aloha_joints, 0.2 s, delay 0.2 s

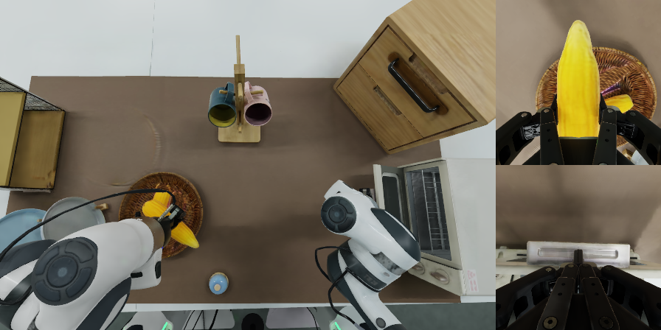R joints 7 1 11 -134 -40 111 -48, 449 -385 98, -2 -65 -76, 100 0 -2, 0. L joints -53 -19 26 -137 9 120 98, 413 215 160, 2 -3 -100, -79 61 -3, 46. Camera 486 14 758, 16 -1 -99, -1 -100 1
[-0.924, -0.337, 0.448, -2.399, 0.156, 2.101, 1.706, 0.53, 0.127, 0.013, 0.187, -2.342, -0.703, 1.929, -0.844, 0.00]

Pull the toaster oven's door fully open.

[-0.891, -0.263, 0.383, -2.305, 0.121, 2.031, 1.293, 0.07, 0.238, 0.327, 0.214, -2.215, -0.906, 1.731, -0.528, 0.00]
